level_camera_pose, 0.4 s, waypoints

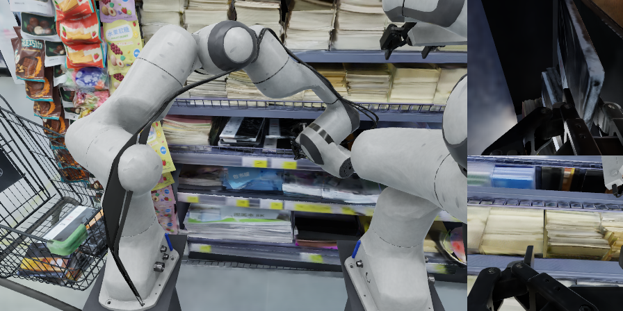R 431 312 845, 6 86 51, -100 2 9, 88. L 182 661 1036, -33 24 91, -6 96 -28, 21. Camera 732, -3 58 81, 100 5 0
R608578461506586551400502509088 L546665509467524591494596472021

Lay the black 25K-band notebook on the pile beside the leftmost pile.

L545665509466524591494596472028
